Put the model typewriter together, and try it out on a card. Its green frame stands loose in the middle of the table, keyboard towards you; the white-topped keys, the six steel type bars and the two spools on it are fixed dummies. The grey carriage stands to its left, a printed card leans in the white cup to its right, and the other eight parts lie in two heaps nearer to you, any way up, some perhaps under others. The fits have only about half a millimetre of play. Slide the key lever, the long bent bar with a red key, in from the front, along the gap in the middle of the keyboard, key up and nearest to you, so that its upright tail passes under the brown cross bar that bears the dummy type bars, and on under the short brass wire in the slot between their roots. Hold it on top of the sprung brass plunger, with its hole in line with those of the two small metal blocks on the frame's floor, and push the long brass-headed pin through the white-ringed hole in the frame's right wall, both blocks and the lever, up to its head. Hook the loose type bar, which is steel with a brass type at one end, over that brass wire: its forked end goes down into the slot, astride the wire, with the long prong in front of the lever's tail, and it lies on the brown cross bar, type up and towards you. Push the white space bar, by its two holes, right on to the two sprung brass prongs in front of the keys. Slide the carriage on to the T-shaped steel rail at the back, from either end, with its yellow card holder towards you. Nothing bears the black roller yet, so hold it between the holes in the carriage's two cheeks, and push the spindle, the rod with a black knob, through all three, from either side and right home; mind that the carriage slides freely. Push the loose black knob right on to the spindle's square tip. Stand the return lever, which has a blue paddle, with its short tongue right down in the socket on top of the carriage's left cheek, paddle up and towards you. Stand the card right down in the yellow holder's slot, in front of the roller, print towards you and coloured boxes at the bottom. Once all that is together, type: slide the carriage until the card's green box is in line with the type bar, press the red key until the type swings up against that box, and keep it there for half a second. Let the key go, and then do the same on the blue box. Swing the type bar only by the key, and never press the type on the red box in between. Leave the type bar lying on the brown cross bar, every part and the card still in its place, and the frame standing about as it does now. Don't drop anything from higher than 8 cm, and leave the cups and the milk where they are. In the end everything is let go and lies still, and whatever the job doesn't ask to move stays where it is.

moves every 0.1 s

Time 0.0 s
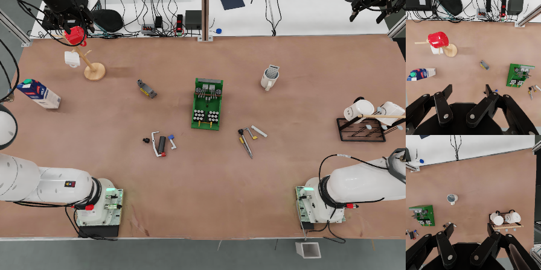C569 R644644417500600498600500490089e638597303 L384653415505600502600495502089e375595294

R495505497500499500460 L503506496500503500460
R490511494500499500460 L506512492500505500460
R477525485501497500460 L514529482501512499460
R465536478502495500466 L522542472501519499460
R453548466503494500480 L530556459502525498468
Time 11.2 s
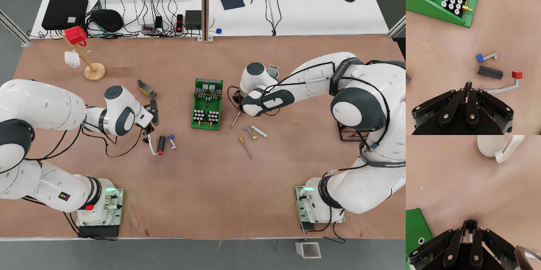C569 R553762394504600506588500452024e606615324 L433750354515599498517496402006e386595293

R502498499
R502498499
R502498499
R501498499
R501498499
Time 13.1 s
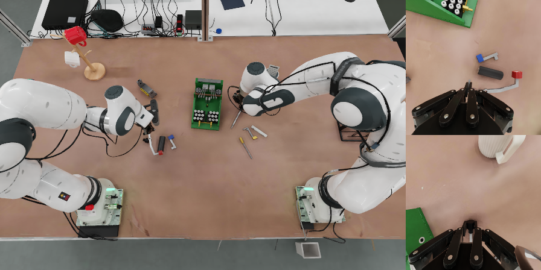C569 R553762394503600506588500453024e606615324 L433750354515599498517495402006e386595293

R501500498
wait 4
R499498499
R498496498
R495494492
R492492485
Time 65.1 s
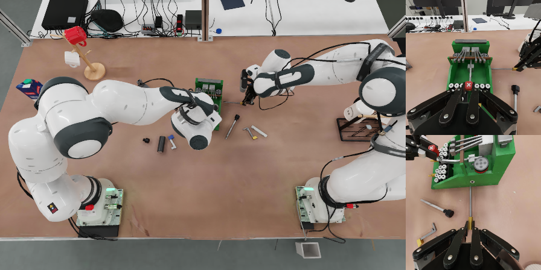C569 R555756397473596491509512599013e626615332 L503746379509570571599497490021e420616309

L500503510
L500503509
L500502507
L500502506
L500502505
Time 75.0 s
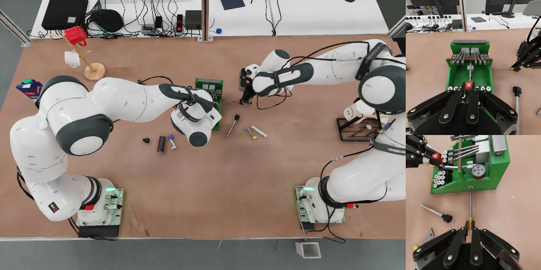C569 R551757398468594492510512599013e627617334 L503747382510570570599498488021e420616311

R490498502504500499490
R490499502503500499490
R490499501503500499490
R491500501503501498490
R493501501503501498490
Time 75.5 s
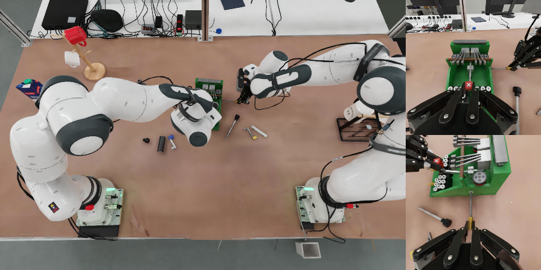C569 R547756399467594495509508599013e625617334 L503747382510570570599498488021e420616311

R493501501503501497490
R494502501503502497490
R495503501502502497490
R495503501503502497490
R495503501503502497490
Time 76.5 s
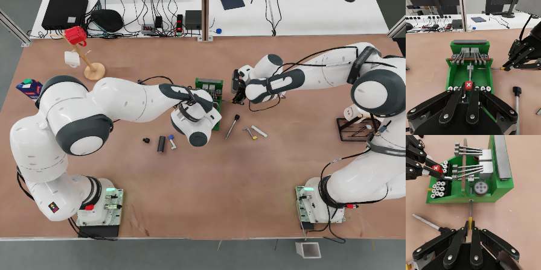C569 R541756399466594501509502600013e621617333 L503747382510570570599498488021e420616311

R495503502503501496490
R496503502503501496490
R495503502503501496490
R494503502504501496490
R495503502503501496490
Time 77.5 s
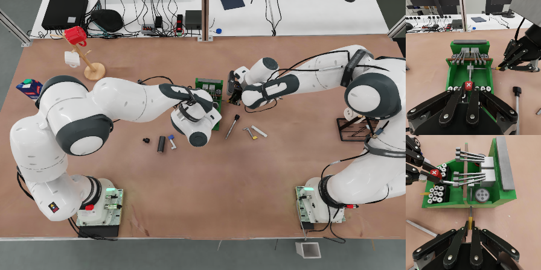C569 R536756400467594507509496599013e617617332 L503747382510570570599498489021e420616311

R496503501502501496490
R495503501502501496490
R494503502502501497490
R493503502502501497490
R493503501502501497490
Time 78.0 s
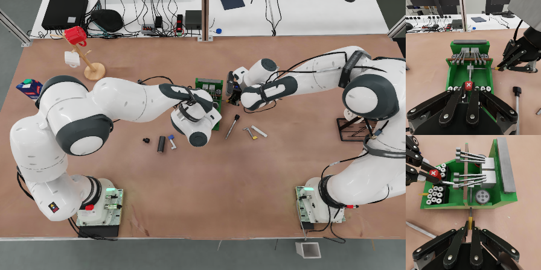C569 R535756400468594509509494599013e615617332 L503747382510570570599498489021e420616311

R492503502502501497490
R490503502503501497490
R490503501503501497490
R489503501503501497490
R489503501502501497490
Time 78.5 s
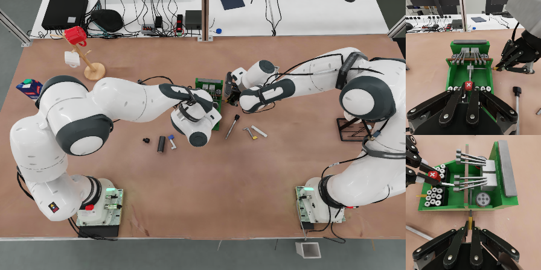C569 R533756400468594512509491599013e613618331 L503747382510570570599498489021e420616311

R488503502502501497490
R487503502503501497490
R486503502503501497490
R486503502503501498490
R486503502502501498490
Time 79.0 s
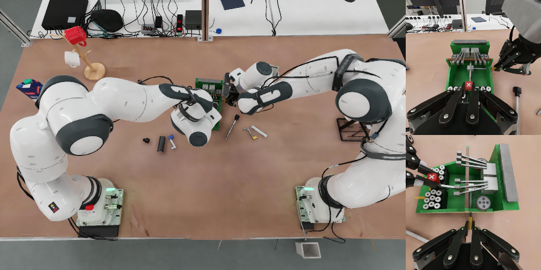C569 R531756400469594514509488599013e611618330 L503747382510570570599498489021e420616311

R488503502502501498490
R488503502502501498490
R488503502
R488503502
R489503502
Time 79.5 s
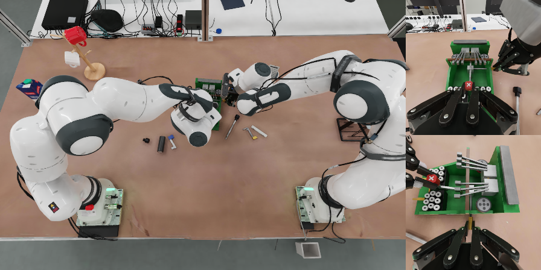C569 R530756401469594515510487599013e609618330 L503747382510570571599498489021e420616311

R489503502
R490503502
R490503502
R492503501
R495503501
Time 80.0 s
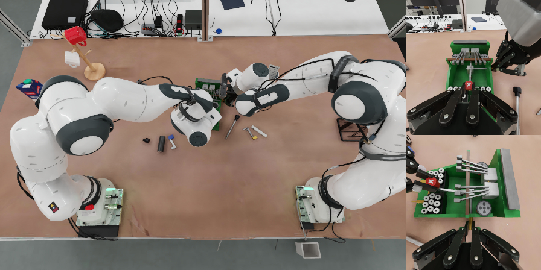C569 R528756401470594516510486599013e608619330 L503747382510570571599498489021e420616311

R497503501
R497502501
R497502501
R498502501 L500501500500500499514
R498502501 L500500500500500499512
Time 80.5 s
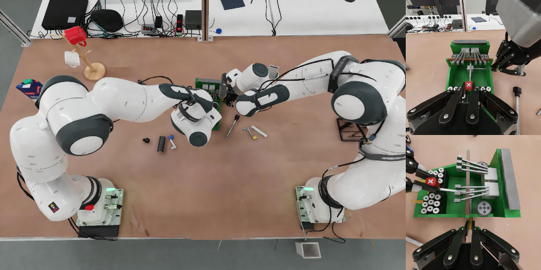C569 R528756401470594516510486599013e608619330 L503747382510570571599498489021e420616311

R499501501 L500499499500500499512
R500500500500500500490 L500498498
R501498500500500500514 L499493492
R502496499500500500512 L498488487
R504488498500500500512 L491479481498500500500
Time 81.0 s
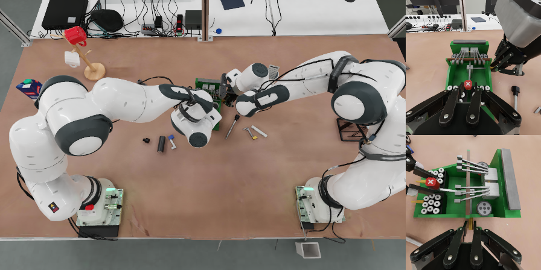C569 R528756400470594516509486599023e608618329 L504746380510570570599497489033e418615310

R508480497 L483472477496500501500
R516474490500498498500 L463467479490500502500
R524468482499496496500 L446465483485501503500
R537475461497489490500 L425465490478501504500
R548483444496483484500 L413466495475501504500
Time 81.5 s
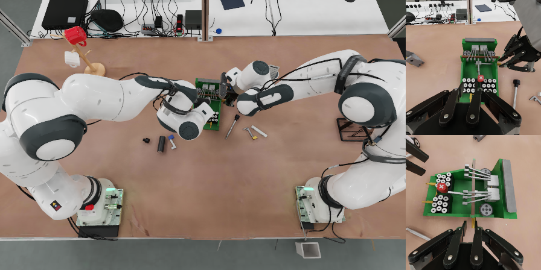C569 R529751396472595514504487599025e610614326 L491737374507582557600498491033e407606305

R544489452497485486500 L431474497481501502500
R548496443496481484500 L435476496483502502500
R538498458498486488500 L455484491487502501500
R544503446496481485500 L455484488485502502500
R535500460497485489500 L462485491488502501500
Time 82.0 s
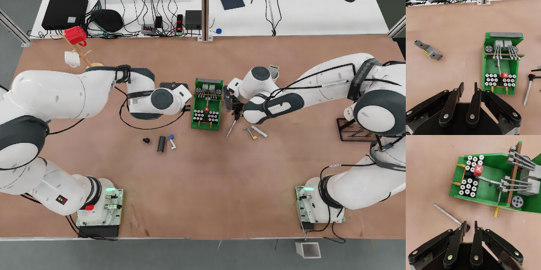C569 R539752379485599505484492598025e613608318 L468730374505593536600498493033e392597297

R539501453496482487500 L451481495485502502500
R532497467497487491500 L458482496488502502500
R537498459496484488500 L443477497483502503500
R535497462497485489500 L437475496481502503500
R534497464497486490500 L431472497479502503500
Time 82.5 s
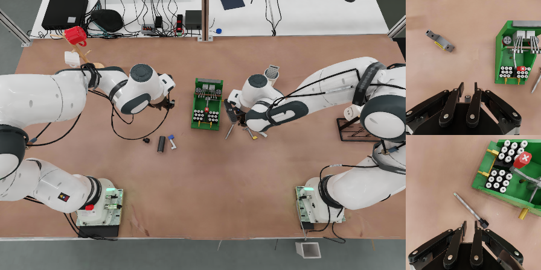C569 R546754366496600498467501594025e613606314 L449726373501599513600500493033e385594289

R527495476498490493500 L443475499484502502500
R522493486499493495500 L459479500488501501500
R519492493500496497500 L481486500493501499500
R517492496500497497500 L495491500496502499500
R517492496500497497500 L502494501498502499500
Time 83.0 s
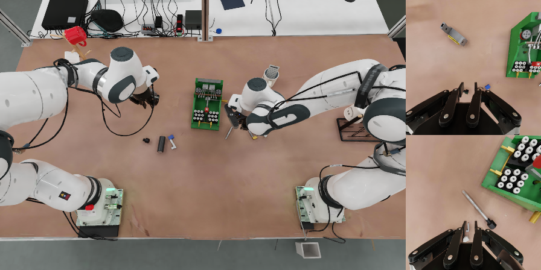C569 R549755362499600496462503593025e614604312 L435721372499600501600501494033e381593284

R517492496500497497500 L503494502
R515493497501498498500 L504494502
R511494499 L504494503
R507496500 L504495503
R503499501 L503496502
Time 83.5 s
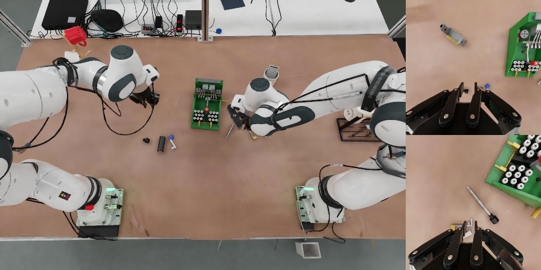C569 R553752361502600497460503592025e615603309 L435720372500600500600500492033e381593284

L501499501
R498503501
R497503500
R497503500
R497503500
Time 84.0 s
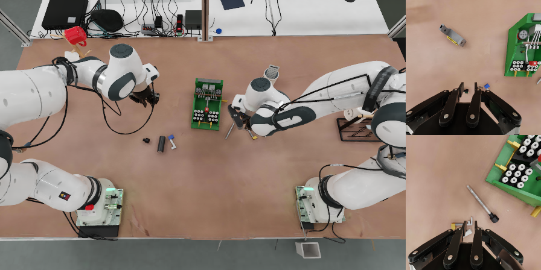C569 R553752361502600497460503592025e616602309 L435719373500600500600500492033e381593284

R497503500
R497503500
R497503501
R497503501
R497503501
R497503501
R497502502
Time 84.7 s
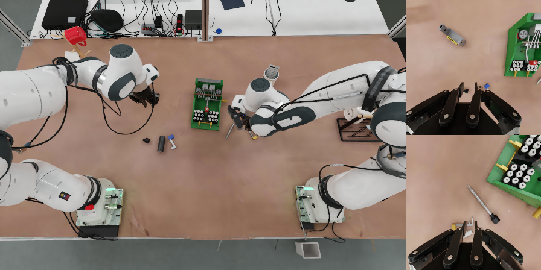C569 R553753360502600497460504592025e615602309 L435719372500600500600500492033e381593284

R497501503
R497500503
R498499502
hold
hold
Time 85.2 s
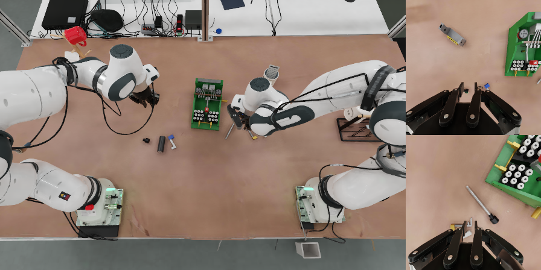C569 R553753361501600497460503592025e615603310 L435719372500600500600500492033e381593284

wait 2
R500503500
R501507499
R501515499
R502522499
R503526499
R504528499
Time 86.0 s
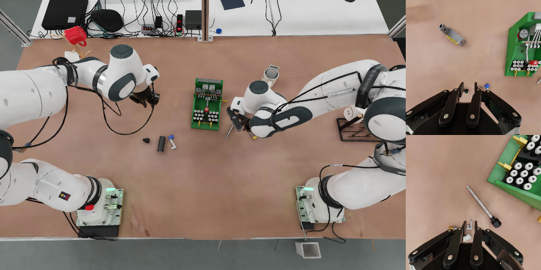C569 R552757361501600497459503591025e614605313 L435720372500600500600500492033e381593284

R504523500
R502518500
R501511501
R500506501
R500502501
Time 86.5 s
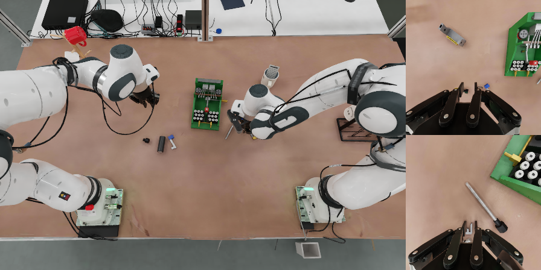C569 R553764360501600496459504591025e612608318 L435720372500600500600500492033e381593284

hold
hold
hold
hold
hold
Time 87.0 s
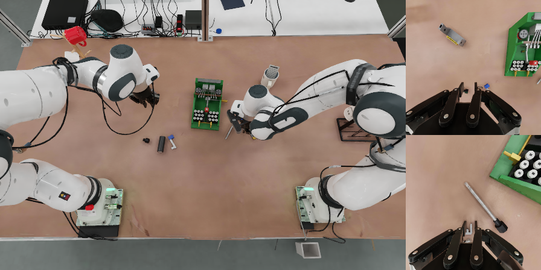C569 R553764360501600497460504592025e612608317 L435720372500600500600500492033e381593284

hold
hold
hold
hold
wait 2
R500499500500500500476 L505494499501506499493
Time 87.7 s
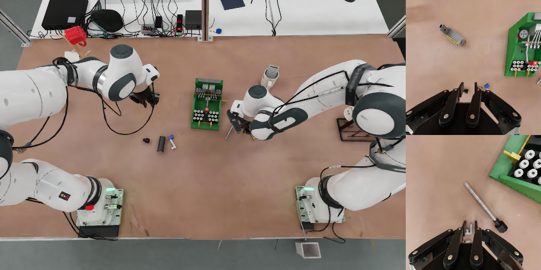C569 R553764361501600497460503592025e611608317 L435720372500600500600500492033e381593284

R500499500500500500476 L509488498502512499493
R500499500500500500476 L522473495505528499494
R500499500500500500491 L533459492508542499500
L543447488512556500500
L548440484514564501500
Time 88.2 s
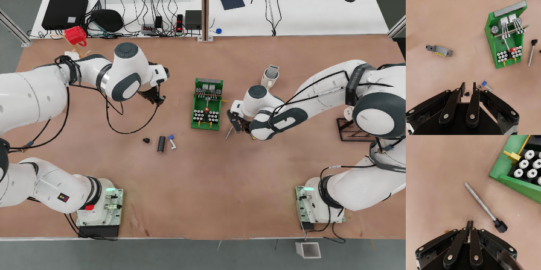C569 R553764361501600497460503592005e611608317 L447711372504600507588500452026e380593281

R500494500 L548442482516569504500
R500490500 L546447483518571507500
R499480500499501501496 L544454485520571510500
R499470499499502501496 L545458487521571512500
R493462498497511505496 L546460488522570514500
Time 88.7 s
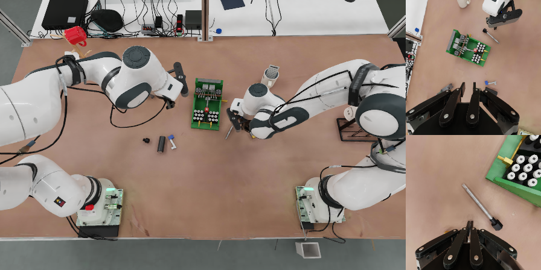C569 R552762362500600498461502592005e612607316 L466695366510597520528517405026e377592274

R487458497494519509496 L546460489523570516500
R477459497490531516496 L546469490524568518500
R471463498487539521496 L545478491524565519500
R466467499482545523496 L544505492524561520500
R463470502480547525496 L544529493523557521500
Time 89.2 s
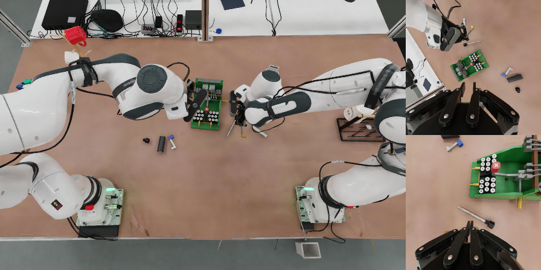C569 R540747362475596490507513599005e618602311 L486686361516591539439540431026e379593275

R460471504476548524496 L540550494520550520500
R456470506473547525496 L536562494517544519500
R452469507468545524496 L527552496512533515500
R448470507463543525496 L519537499509524511500
R445470507458541525496 L510516503506515507500
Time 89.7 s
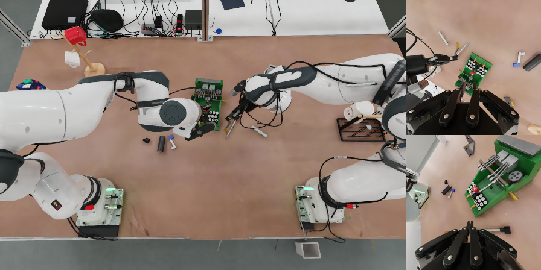C569 R528737364445582485549547573005e621602312 L496705358519587545411535469026e389594284

R443471509454540525496 L506500506505509504500
R442471510450537525496 L503493506505506502500
R442471511448535525496 L501491506504505502500
R446472512452529523496 L500493505504504502500
R451474512456525521496 L499494505504504502500
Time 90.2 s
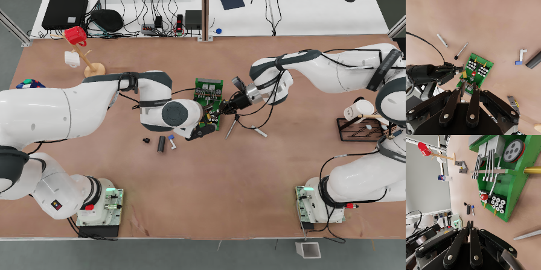C569 R511727365417550477551586502005e625608324 L498706359519587546409533476026e391595286

R462479511467518517496 L499495504503503502500
R471482510476512513496 L498496502
R480486508486508510496e502512515 L498497501
R485487507492506508496e501507508 L498498501
R488488506495504506496 L498498500
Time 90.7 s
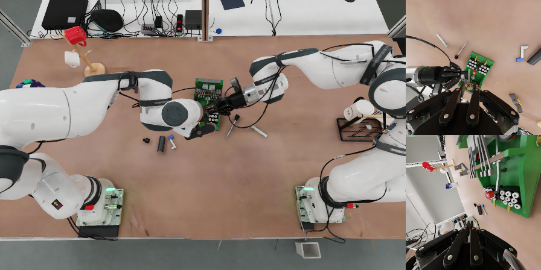C569 R504724367410537477542588477005e626614331 L498705359520586547408533479026e391595286

R490490506497503505496 L498499500
R491491506497503504496 L498499499
R492492505498503504496 L498499500
R493494504498503504496 L498499500
R495497502499502503496 L498499500
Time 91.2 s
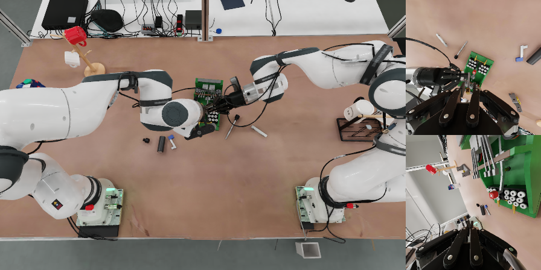C569 R503722368408534478539588473005e626614331 L498705360519586547408532478026e391595286

R496500501
R498502500
R498502500
hold
hold
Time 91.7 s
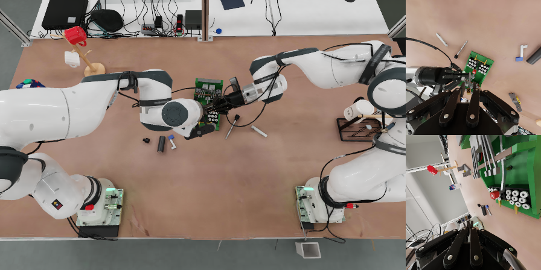C569 R502722368408532479537588472005e626614332 L498705360519586547408532478026e391595285

hold
hold
hold
hold
L500502500500500499495
L501503501500500499495
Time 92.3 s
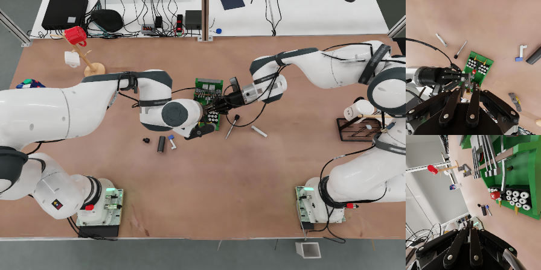C569 R502722368408532479537589473005e626615332 L498705360519586547408532478026e391595285

L502506503500500499495
L504509506
L506514508
L508517509
L509518509498498498500
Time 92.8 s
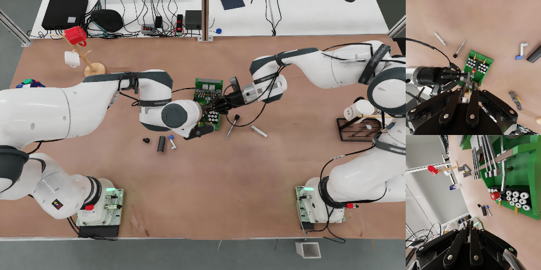C569 R502722368408532479537589473005e626615332 L497706360519585549407532480021e391595286

L510520510498498499500
L510520511498498499500
L512518512
L513516512498499498500
L514514511498499498500
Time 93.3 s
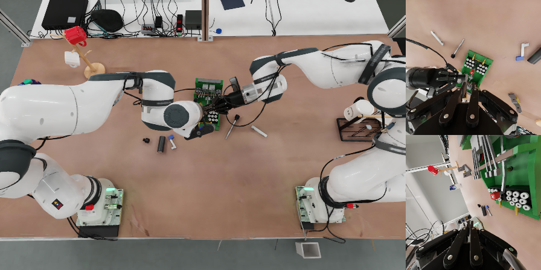C569 R502722368408532479537589473005e626615332 L497710362517586548407531478021e393596289

L514513511498499498500
L514511510498499498500
L513509509
R501499498 L512509508
R501499498 L512508508
R501499498 L512508508
R501499498 L512508508
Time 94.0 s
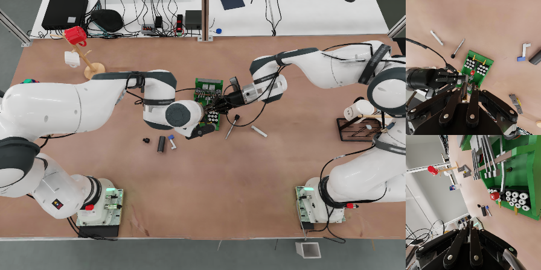C569 R502722369408533479537589473005e626615332 L498711362517586547408531478021e394596290

R501499498 L511508508
R500498497 L508507507
R501499498 L505505503
R502500500 L503502498
R503500501 L501497495
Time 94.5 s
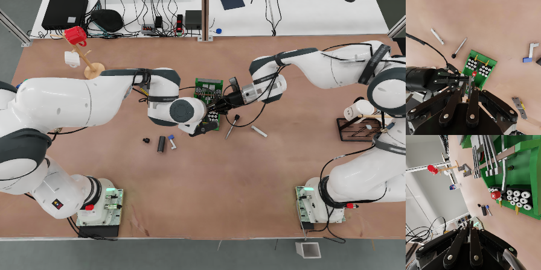C569 R501722368408532479537589473005e626615332 L501715366518587546408532476021e397598294

R503500501 L499495495
R503500501 L498495495
R503500501 L497495495
R503500501 L496495496
R503500501 L496495497
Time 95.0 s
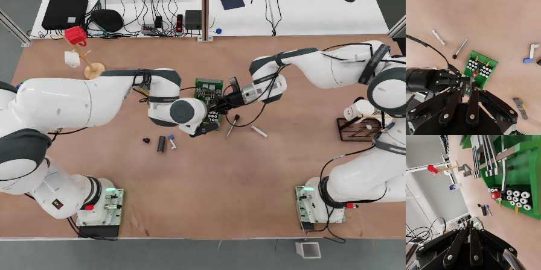C569 R501722368408532479537589473005e626615332 L501714365519587546408532477021e397598294

R503500500 L495496498
L494498498
L494500498
L495501499
L497501500
